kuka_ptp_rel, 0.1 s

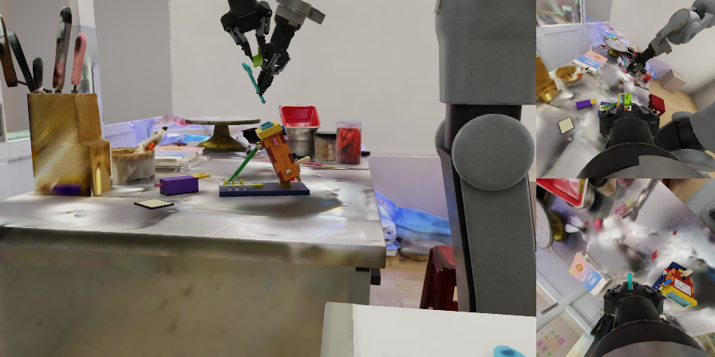R joints -104 -74 54 114 -46 30 -17, 499 -184 229, 38 -9 -92, -63 71 -33, 13. L joints 118 37 -63 -95 -93 19 54, 454 104 300, -3 -78 -62, -91 -24 35, 19. Camera 256 1110 236, 17 -97 -18, -99 -17 0

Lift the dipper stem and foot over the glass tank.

R: PTP_REL {A1 0.56, A2 -0.33, A3 1.19, A4 0.20, A5 3.50, A6 -0.83, A7 -1.22}
R: GRIP(0.0)
L: PTP_REL {A1 0.24, A2 0.91, A3 -0.35, A4 0.35, A5 -0.63, A6 0.60, A7 0.30}
L: GRIP(0.0)
